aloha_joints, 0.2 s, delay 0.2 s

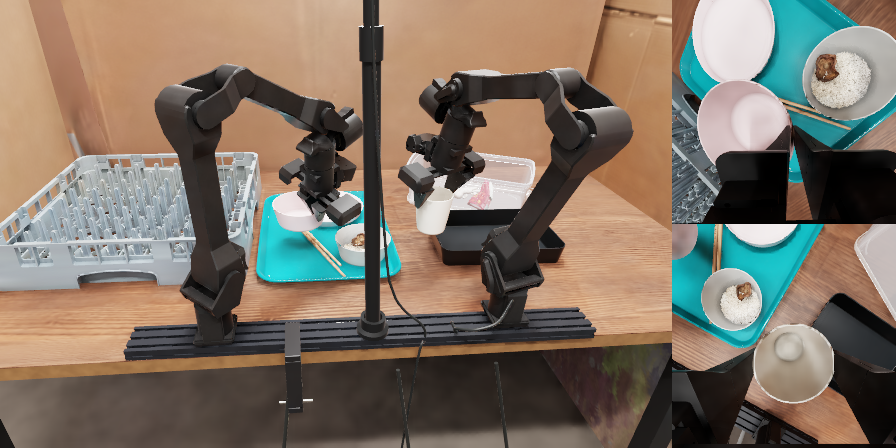R joints 17 69 56 -62 -3 -13, 224 -170 149, 23 13 -96, 50 -87 0, 74. L joints -44 88 60 -50 -13 9, 248 63 106, 32 1 -95, -74 -62 -25, 2. Camera -611 104 556, 87 -8 -48, -9 -100 0
[-0.767, 1.530, 1.054, -0.866, -0.227, 0.157, 0.02, 0.303, 1.201, 0.970, -1.080, -0.055, -0.219, 0.86]

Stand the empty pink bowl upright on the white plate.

[-0.650, 1.927, 1.532, -0.920, -0.198, 0.275, 0.00, 0.303, 1.201, 0.970, -1.080, -0.055, -0.219, 0.86]
